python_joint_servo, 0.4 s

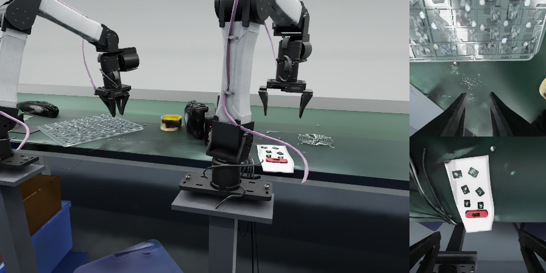R joints -23 95 77 -72 0 -23, 269 -422 136, -1 1 -100, 1 -100 -1, 89. L joints -29 108 81 -59 0 -89, 319 135 89, 6 -3 -100, 86 -50 7, 25. Camera -577 -409 337, 92 23 -32, 25 -97 0
right.servo_j([-0.399, 1.655, 1.336, -1.261, -0.005, -0.407])
right.gripper.move(0.089)
left.servo_j([-0.502, 1.880, 1.419, -1.038, -0.002, -1.549])
left.gripper.move(0.025)

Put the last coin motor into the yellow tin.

right.gripper.move(0.090)
left.servo_j([-0.469, 1.822, 1.223, -0.912, 0.004, -1.501])
left.gripper.move(0.026)
